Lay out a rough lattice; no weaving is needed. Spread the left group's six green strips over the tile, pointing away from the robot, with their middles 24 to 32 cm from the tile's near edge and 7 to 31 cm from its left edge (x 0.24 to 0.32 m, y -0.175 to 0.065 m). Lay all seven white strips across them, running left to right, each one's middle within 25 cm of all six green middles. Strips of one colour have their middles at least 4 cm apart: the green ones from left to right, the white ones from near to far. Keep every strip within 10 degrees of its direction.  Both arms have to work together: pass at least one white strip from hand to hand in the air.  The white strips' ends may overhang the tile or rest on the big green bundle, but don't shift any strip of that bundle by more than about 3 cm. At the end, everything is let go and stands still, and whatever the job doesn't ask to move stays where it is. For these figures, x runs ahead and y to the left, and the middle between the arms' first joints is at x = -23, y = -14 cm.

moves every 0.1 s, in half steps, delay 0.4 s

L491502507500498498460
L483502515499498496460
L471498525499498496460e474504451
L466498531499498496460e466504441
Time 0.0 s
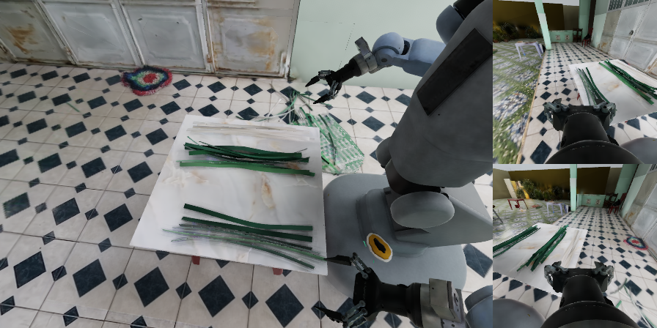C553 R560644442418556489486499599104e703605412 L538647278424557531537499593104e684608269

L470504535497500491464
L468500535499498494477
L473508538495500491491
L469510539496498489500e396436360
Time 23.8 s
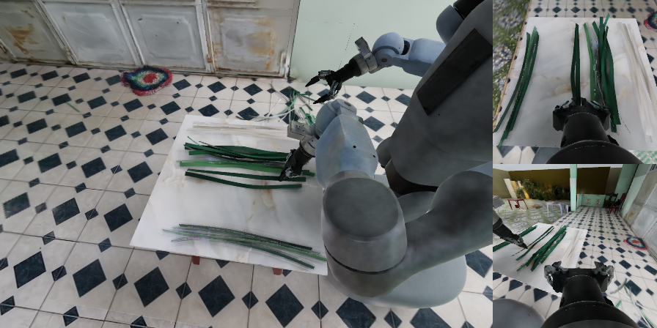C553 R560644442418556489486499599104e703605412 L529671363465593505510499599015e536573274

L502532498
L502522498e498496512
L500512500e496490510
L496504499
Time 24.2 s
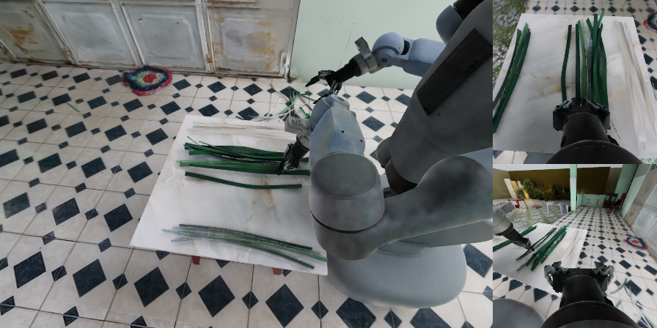C553 R560644442418556489486499599104e703605412 L528675371464593504509499600015e534573284

L498502500500500500514
L500502500500500500510
L500502500500500500508
hold
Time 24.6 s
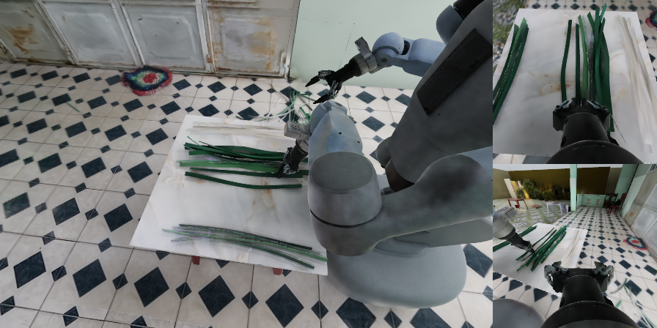C553 R560644442418556489486499599104e703605412 L529679370465593504509499600015e534574285

hold
hold
hold
hold
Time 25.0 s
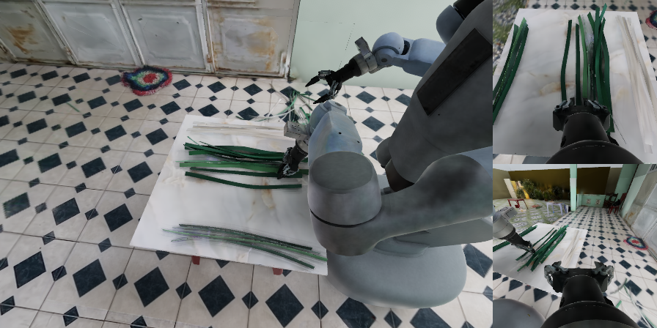C553 R560644442418556489486499599104e703605412 L529679370465593504509499600024e534573285

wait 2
L500486500
L500474500
L493456495500500500489
L486446487500500500489
L458462464500502502492
L435482444
L415494418500500500500
L404494410500502502500
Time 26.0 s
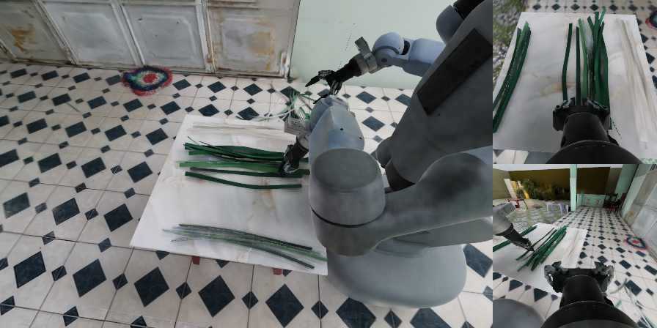C553 R560644442418556489486499599104e703605412 L528674370465594504509499600018e534571283

L399494405
L402494410500502502500e534494419
L411494418e532502431
L421496427502500500500
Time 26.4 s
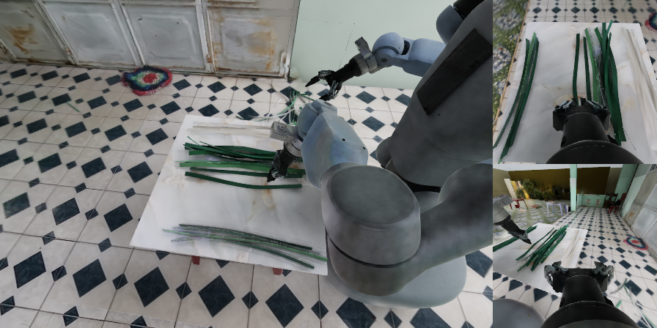C553 R560644442418556489486499599104e703605412 L515670358465594505512499599014e536565271

L441498445
L446496450
L465498468
L476498476
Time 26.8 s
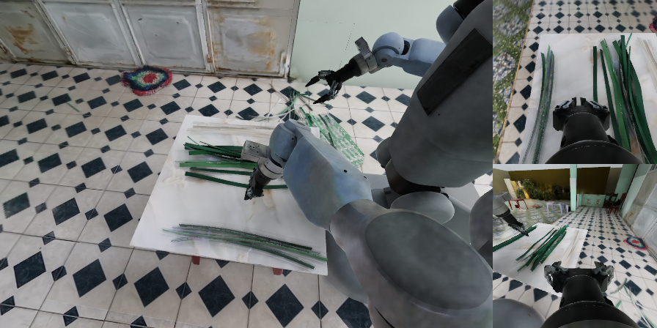C553 R560644442418556489486499599104e703605412 L497669342465593506515499599014e542562256

L488498488
L493498491
L499498496
L499498496
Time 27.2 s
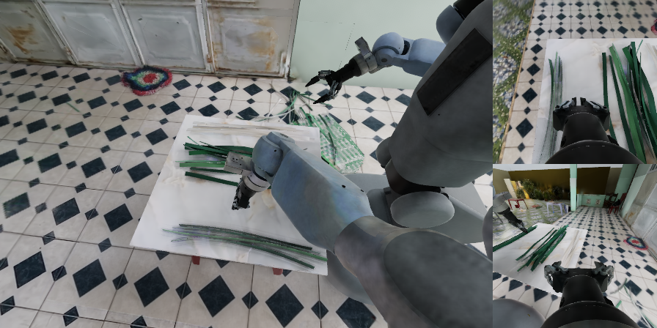C553 R560644442418556489486499599104e703605412 L489669334465593507515499599014e544561251

L499498496
L499498496
hold
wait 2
L498500489
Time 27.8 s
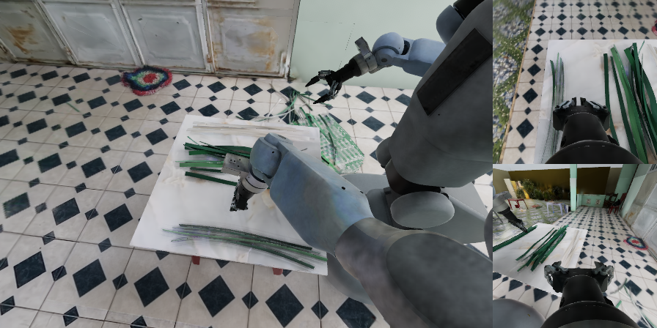C553 R560644442418556489486499599104e703605412 L488669333464593506514499599014e545561251

L495502481
L489504459
L485504445
L484502438
L483502444
L487510457
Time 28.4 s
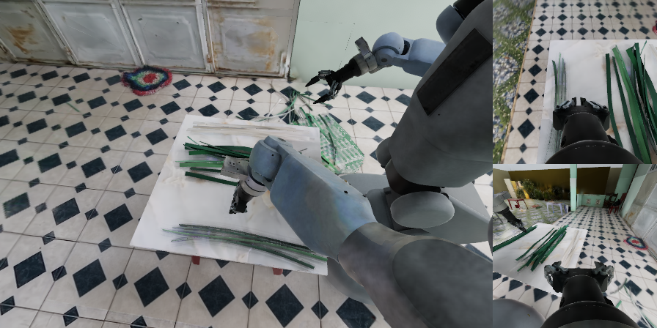C553 R560644442418556489486499599104e703605412 L487669330464593506515499599014e546561249

L490518464
L497524481
L501530492
L502524500
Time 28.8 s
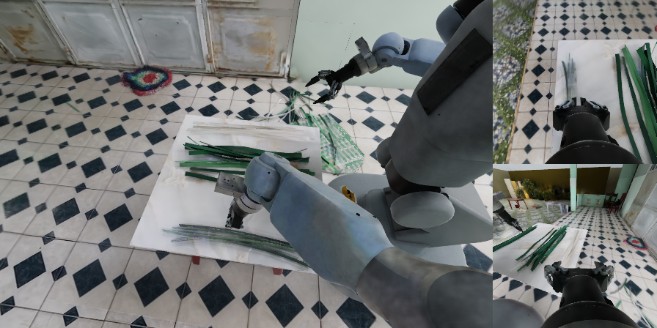C553 R560644442418556489486499599104e703605412 L484669319464593506515499599014e550560243

L502518502
L500508502
L502506502
L502504502500500500486
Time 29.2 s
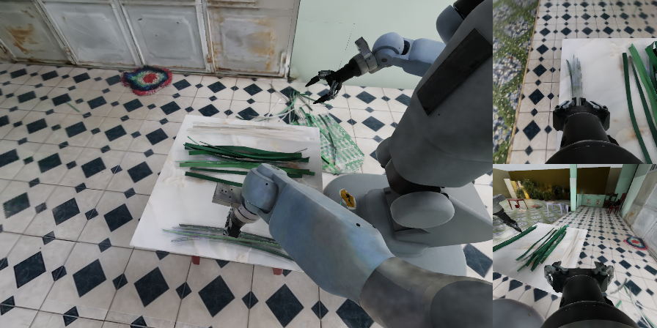C553 R560644442418556489486499599104e703605412 L483673316464593506514499599014e551561241

L502504502500500500486
L502504502500500500493
L502504502
L502504502
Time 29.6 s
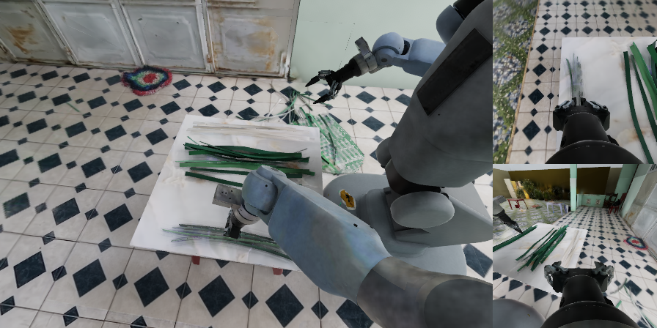C553 R560644442418556489486499599104e703605412 L483674316464593506514499599011e551561242

L504504501
L504494501
L502486500
L502468500
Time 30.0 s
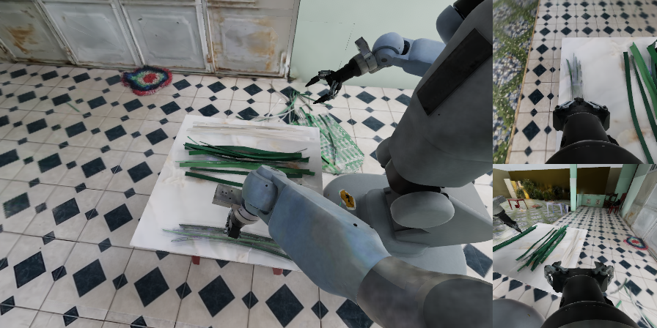C553 R560644442418556489486499599104e703605412 L483674316464593506514499599002e551561242

L496452499
L492454501
L493468503
L496482499
L496490501
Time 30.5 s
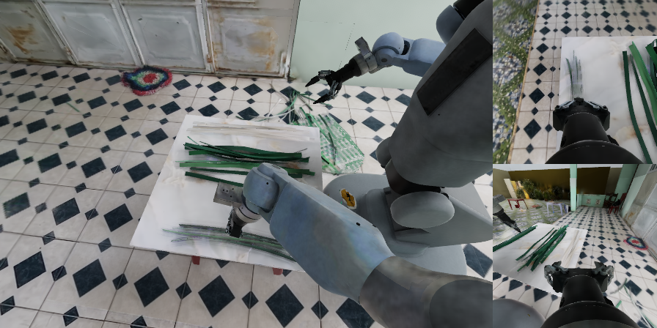C553 R560644442418556489486499599104e703605412 L484672316465593506514499599002e551560241

L496492499
L496492499
L496492499
L496492499
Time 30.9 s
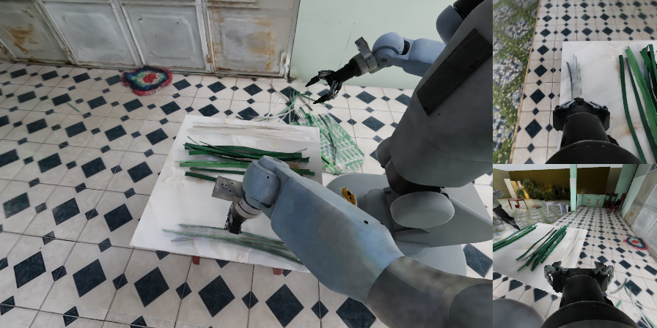C553 R560644442418556489486499599104e703605412 L484667316464593506514499599002e552558240

L498496500
hold
hold
hold
L498498514
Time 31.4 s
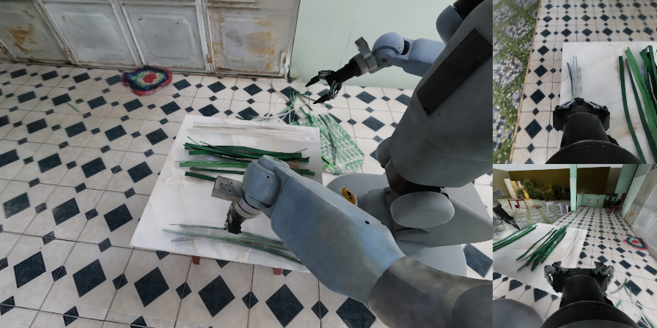C553 R560644442418556489486499599104e703605412 L484667316464593506514499599002e552558240

L498500526500498500499
L495500562500496500499
L495502584500494500499
L498502607500496498499
L495504609500494498499
L494504605e462542579
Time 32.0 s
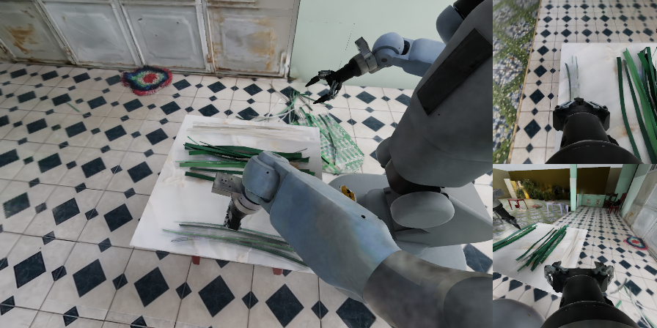C553 R560644442418556489486499599104e703605412 L483666319464593505513499599002e550558243

L496504591500496500499e472548570
L498518571500494500499
L498526560
L499538528
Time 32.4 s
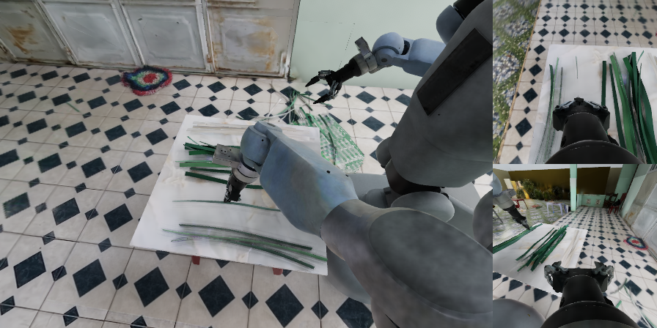C553 R560644442418556489486499599104e703605412 L482666340464593504509499600002e541561258

L501544508
L501538496e504530503
L504528501e504526503
L504512503
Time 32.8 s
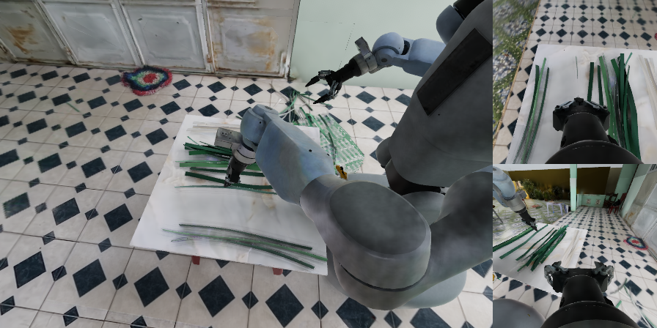C553 R560644442418556489486499599104e703605412 L482669353464593503506499600002e537568269

L502506502
L502504502500500500514
L502504502500500500512
L502504502500500500510
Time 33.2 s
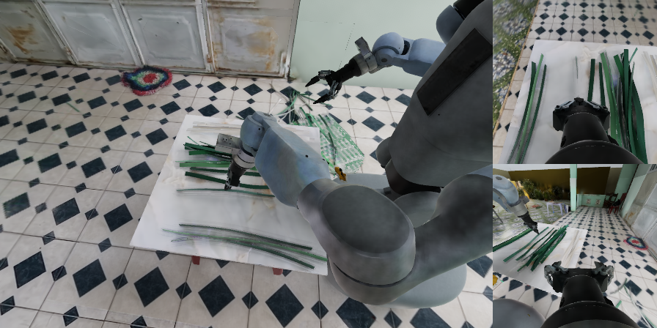C553 R560644442418556489486499599104e703605412 L482674353464593503506499600002e537572271

L502502502
hold
hold
hold
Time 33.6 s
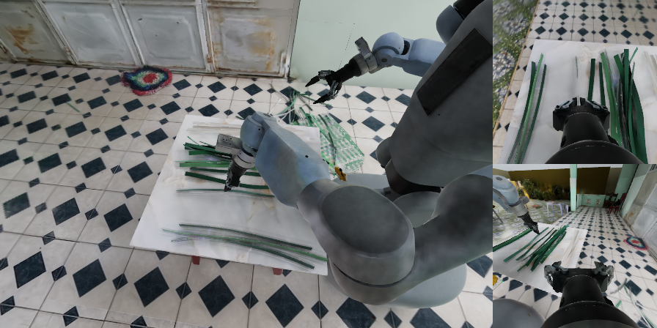C553 R560644442418556489486499599104e703605412 L482674353464593503506499600012e537572271

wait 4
L500490500
L500480500
L510472490502502500500
L518470477502504500500
L538480454500510500500
L555488443500514500500
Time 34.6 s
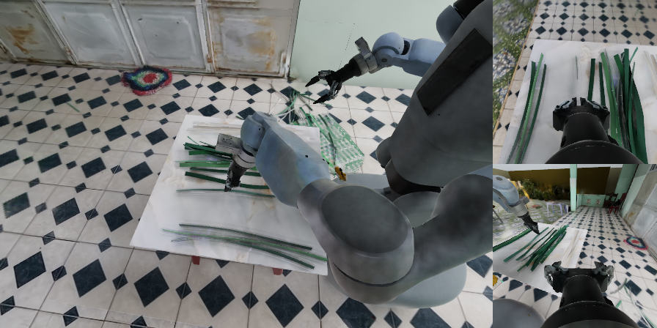C553 R560644442418556489486499599104e703605412 L482674353464593502505500600013e537572270

L560498437498514498500
L556498445500514498500e541504428
L544496457500512500500e537506439
L541500464500508498500
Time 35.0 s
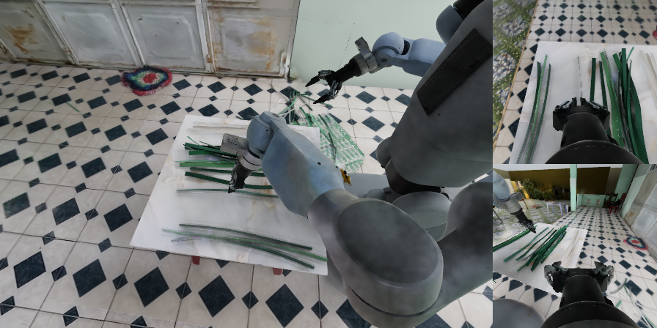C553 R560644442418556489486499599104e703605412 L487669347463593505510499600013e540570262

L528498480
L519500483
L511500494
L505500497
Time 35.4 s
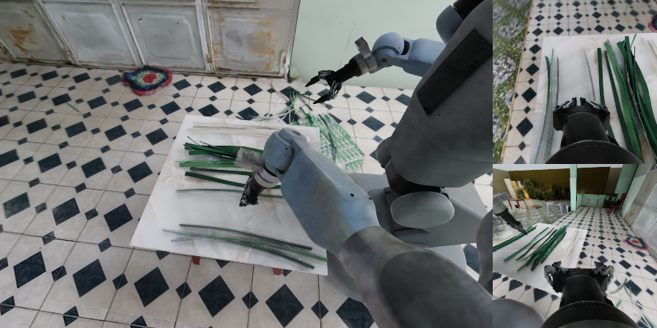C553 R560644442418556489486499599104e703605412 L496669337464593507518500598013e547569249

hold
hold
hold
hold
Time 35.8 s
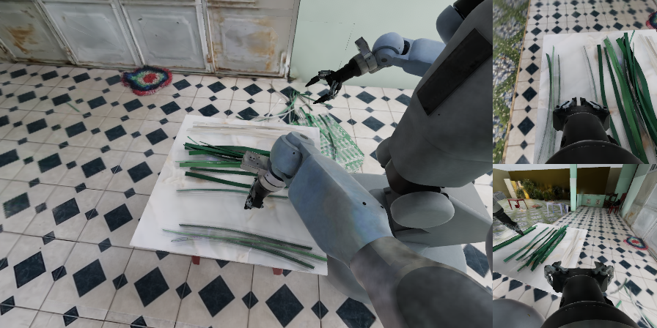C553 R560644442418556489486499599104e703605412 L499669335465593508519499598013e549569246

L500502486
L499502473
L495502448
L491500434
L492502432
L492502442
L496518463
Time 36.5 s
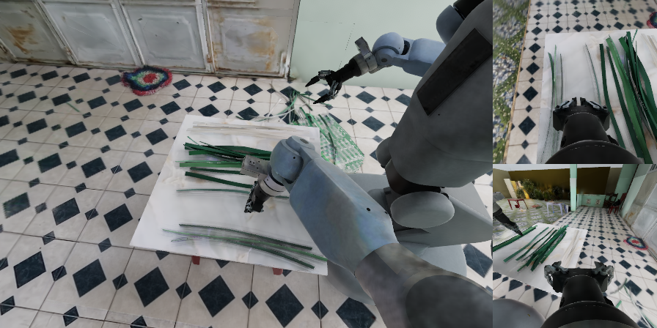C553 R560644442418556489486499599104e703605412 L499669331465593508520499598013e551568243

L498534477
L504542490
L503540494
L502528500
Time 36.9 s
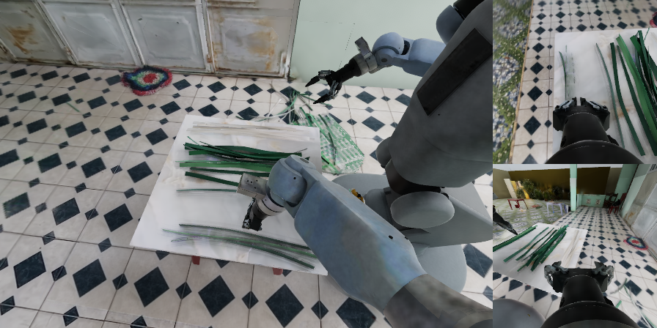C553 R560644442418556489486499599104e703605412 L497670319465593508520499598013e557566236

L502520500
L500510500
L502504502
L502502502500502500487
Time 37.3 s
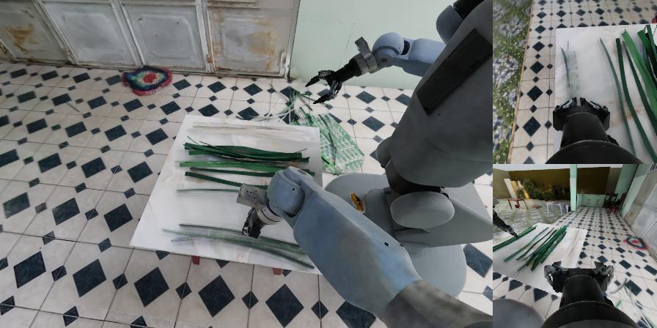C553 R560644442418556489486499599104e703605412 L497676317465593508520499598013e558568235

L502502502500502500487
L502502500500500500494
hold
hold
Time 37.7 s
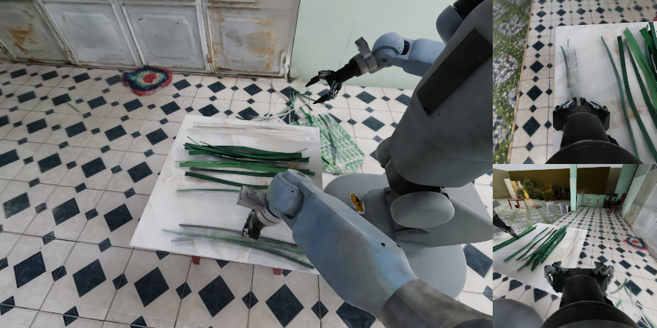C553 R560644442418556489486499599104e703605412 L497678317465593508520499598010e558569236

hold
L502492500
L502484500
L498466502
L492452501
L492456501
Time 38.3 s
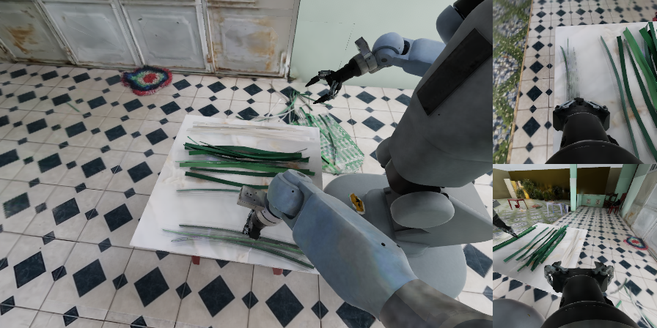C553 R560644442418556489486499599104e703605412 L497678317465593508520499598002e558569236

L494470501
L496484501
L494490501
L494494499
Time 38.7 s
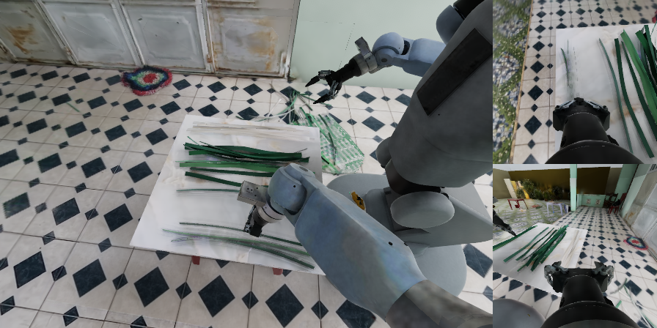C553 R560644442418556489486499599104e703605412 L498673317465594507520500598002e558567235

L494494499
L496496499
hold
hold
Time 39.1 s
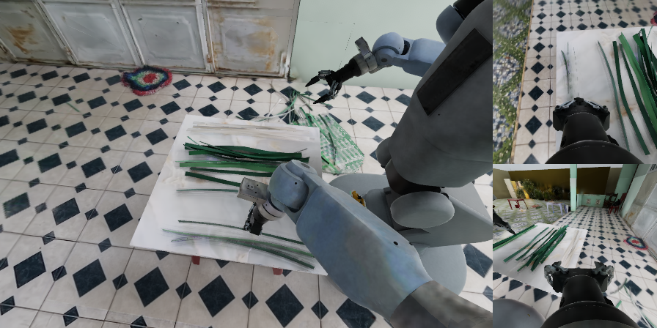C553 R560644442418556489486499599104e703605412 L498670317465593508520500598002e559566234

hold
L498500512
L496500524
L492500556500496500499
L491500578500492500499
L490502592502492500499
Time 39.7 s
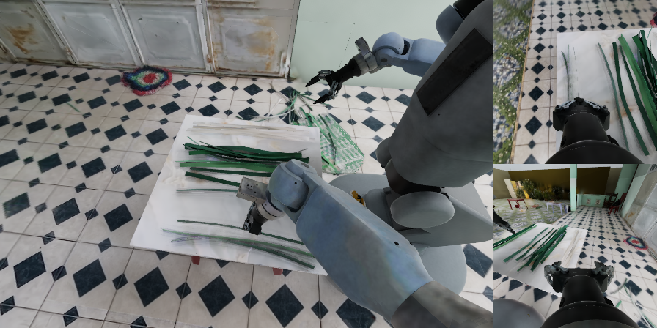C553 R560644442418556489486499599104e703605412 L497670317465593508520499598002e558566235

L490504583500492500499
L493516566500494500499
L493528552500496500499e480540547
L498540524e493542527
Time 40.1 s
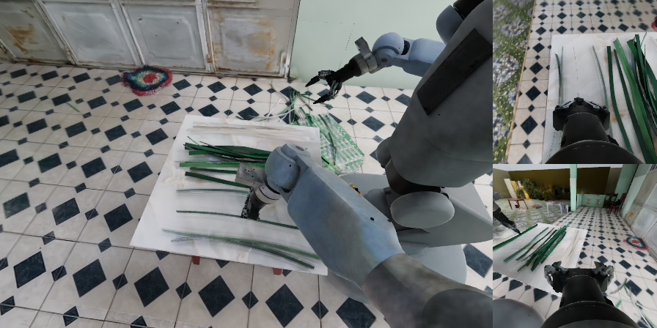C553 R560644442418556489486499599104e703605412 L495669328464593506516499599002e551568243

L502542511
L502532500
L504524501
L504514503
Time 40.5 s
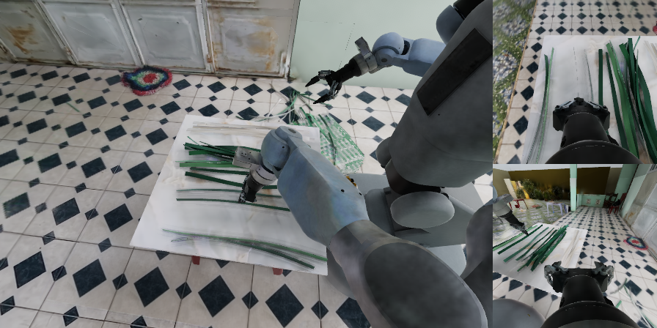C553 R560644442418556489486499599104e703605412 L493672340464593505512499599002e545573253

L504510503
L504506503500500500514
L504506503500500500512
L504504503500502498509
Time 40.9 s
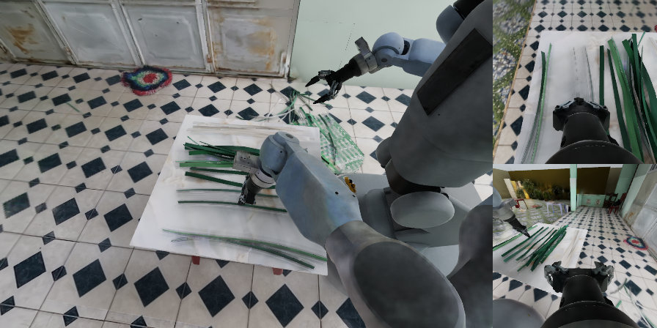C553 R560644442418556489486499599104e703605412 L493677341464593505511499599002e545576255

L504504503
hold
hold
hold
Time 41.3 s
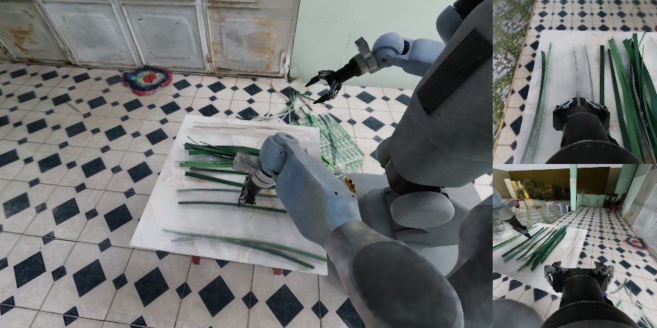C553 R560644442418556489486499599104e703605412 L493677341464593505511499599012e545577255

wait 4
L500490500
L500480500
L505460495
L508448491
L534462480500504502500
L556478467500508502500
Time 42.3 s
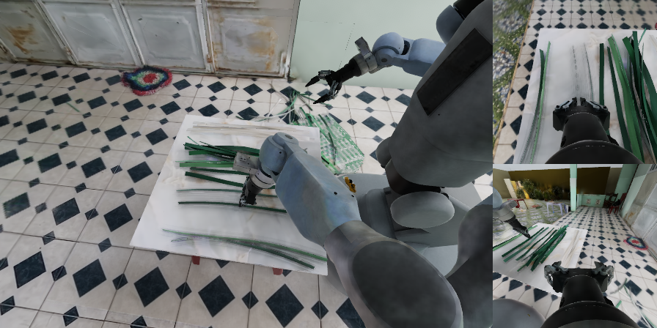C553 R560644442418556489486499599104e703605412 L494677341465594505512499599012e545576255

L579490455500510502500
L590492451500510502500e557502429
L587494456500510500500e556506437
L577494465502510498500
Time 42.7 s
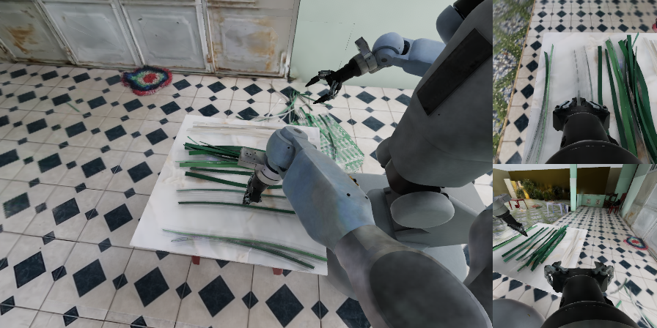C553 R560644442418556489486499599104e703605412 L499671338465593505513499599012e547573250

L558492471502508500500
L549496474
L533498485
L522498490500502500500
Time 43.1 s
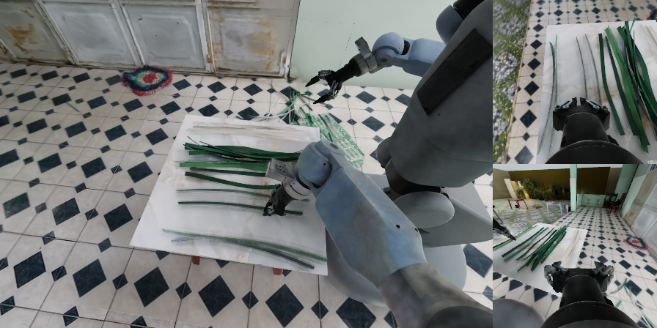C553 R560644442418556489486499599104e703605412 L515670329464593507520500598012e557573238

L509498493
L503498496
hold
hold
